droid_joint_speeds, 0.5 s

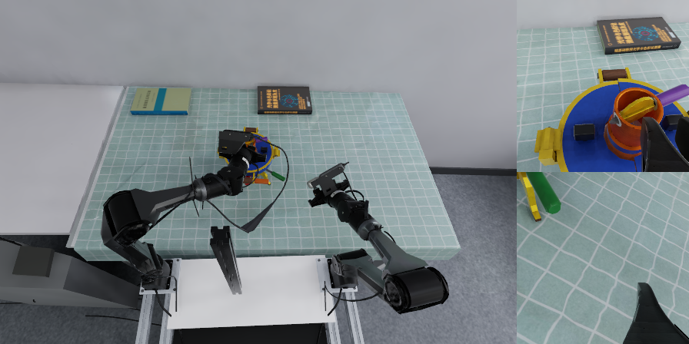R joints 10 59 -19 14 6 -34, 261 -241 134, 74 15 -66, 42 -87 27, 32. L joints -62 92 -68 70 46 -92, 347 14 249, 86 -16 -49, -17 -98 1, 18. Camera -194 -8 968, 52 -2 -85, -1 -100 2

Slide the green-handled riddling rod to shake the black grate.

[0.21, 0.10, 0.25, -0.18, -0.61, -0.30, 0.67, 0.00, 0.00, 0.00, 0.00, 0.00, 0.00, 0.83]
